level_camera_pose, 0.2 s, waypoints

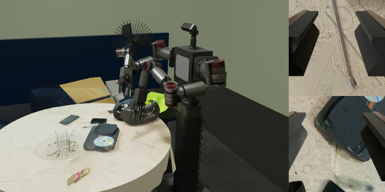R -152 622 1764, -10 72 -68, -74 -51 -44, 45. L -54 723 1550, -19 97 -14, 70 24 68, 30. Camera 870, 0 34 94, 100 0 0
R462656691490572432426449456045 L487681637481597486570524568030

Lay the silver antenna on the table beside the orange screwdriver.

L494690626493599493563510577030
